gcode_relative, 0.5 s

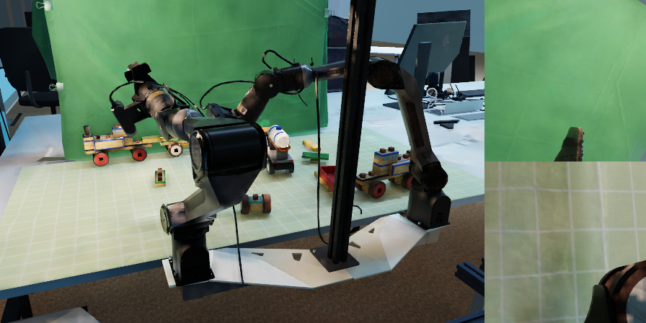R 206 173 151, 22 48 -85, 97 -3 23, 51. L 260 350 344, 95 20 23, -29 36 89, 64. Camera -689 424 499, 88 -31 -36, -33 -94 0

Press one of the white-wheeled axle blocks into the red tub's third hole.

T1 G91 G1 X-3.4 Y-43.9 Z29.0 A-4.8 B-10.0 C12.2 S39.6
T2 G91 G1 X31.9 Y-44.9 Z-21.0 A1.6 B11.9 C-9.3 S53.6
